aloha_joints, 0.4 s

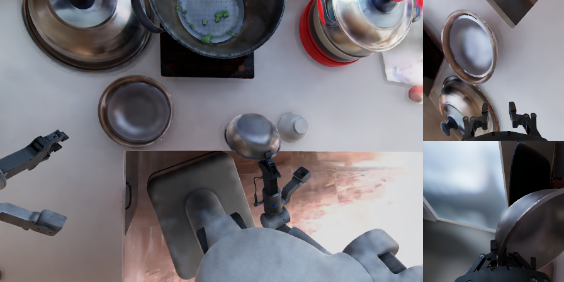R joints -55 11 -18 -107 98 -21 66, 228 -180 116, 90 -1 43, 43 -1 -90, 5. L joints -72 76 69 -92 -2 -51 -62, 430 301 173, 25 -52 -82, -34 74 -58, 31. Camera 356 82 766, -6 -18 -98, -32 -93 19
[-1.259, 1.322, 1.198, -1.603, -0.029, -0.899, -1.080, 0.44, -0.956, 0.201, -0.311, -1.864, 1.714, -0.362, 1.157, 0.07]

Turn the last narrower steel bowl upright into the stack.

[-1.259, 1.322, 1.198, -1.603, -0.029, -0.899, -1.080, 0.45, -0.932, 0.215, -0.298, -1.903, 1.711, -0.350, 1.126, 0.00]
